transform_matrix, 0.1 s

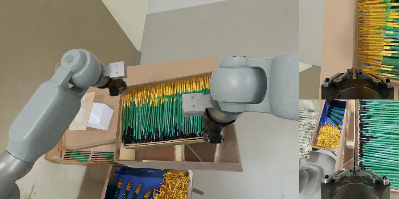R 328 136 202, -10 36 -93, 98 20 -2, 3. L 501 443 205, 30 14 -94, -93 -16 -32, 7. Camera 153 3 858, 38 42 -83, 18 -91 -38
right matrix: -0.180 0.979 -0.096 0.328 0.913 0.202 0.355 0.136 0.367 -0.024 -0.930 0.202; gripper: 0.003
left matrix: 0.192 -0.933 0.304 0.501 -0.978 -0.156 0.139 0.443 -0.082 -0.324 -0.943 0.205; gripper: 0.007

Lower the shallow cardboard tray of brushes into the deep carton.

right matrix: -0.177 0.981 -0.084 0.320 0.921 0.195 0.336 0.132 0.346 -0.018 -0.938 0.198; gripper: 0.000
left matrix: 0.191 -0.934 0.301 0.491 -0.978 -0.155 0.139 0.442 -0.084 -0.321 -0.943 0.204; gripper: 0.000
